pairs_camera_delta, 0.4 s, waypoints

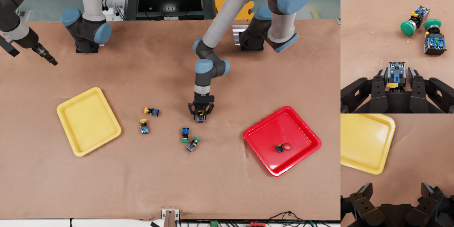R -532 -245 776, 3 29 96, -76 -61 21, 85. L 160 23 956, 2 86 51, -100 2 0, 36. Camera 942, -1 -33 -94

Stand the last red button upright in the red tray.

L: position x=+3 y=+1 z=-3 rotation rx=-0.1 ry=+0.2 rz=+0.0 grip=-36
